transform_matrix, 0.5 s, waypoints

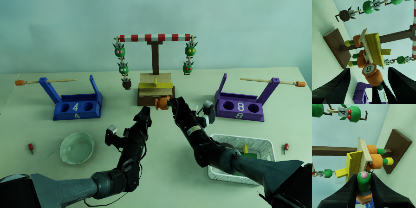R 414 -69 178, 91 35 -23, -17 -19 -97, 21. L 363 39 181, 96 -20 -18, 13 -27 95, 64. Camera 16 -12 766, 56 1 -83, 0 -100 -2
right matrix: 0.383 -0.173 0.907 0.414 -0.917 -0.193 0.350 -0.069 0.115 -0.966 -0.233 0.178; gripper: 0.021
left matrix: 0.236 0.127 0.963 0.363 0.943 -0.269 -0.196 0.039 0.234 0.955 -0.183 0.181; gripper: 0.064

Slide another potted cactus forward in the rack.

right matrix: 0.391 -0.217 0.895 0.439 -0.721 -0.677 0.151 -0.205 0.573 -0.704 -0.420 0.167; gripper: 0.011
left matrix: 0.272 -0.011 0.962 0.403 0.632 -0.752 -0.188 0.050 0.726 0.659 -0.198 0.135
